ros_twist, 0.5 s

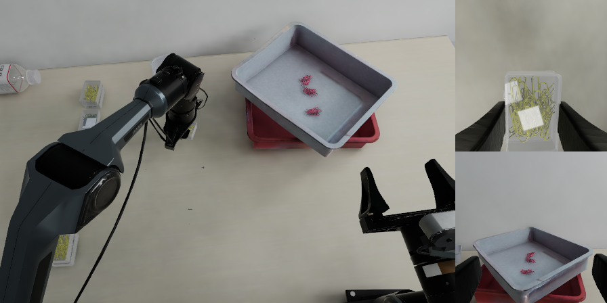R 189 -295 259, 100 3 3, 3 -100 0, 100. L 448 51 59, 21 10 -97, 92 -37 16, 42. Camera -3 -4 721, 49 -6 -87, -11 -99 1

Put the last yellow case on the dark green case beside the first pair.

right_twist: {linear: {x: 0.000, y: 0.000, z: 0.000}, angular: {x: 0.00, y: 0.00, z: 0.00}}
right_gripper: {position: 0.100}
left_twist: {linear: {x: 0.000, y: -0.001, z: -0.003}, angular: {x: 0.00, y: 0.00, z: 0.00}}
left_gripper: {position: 0.000}
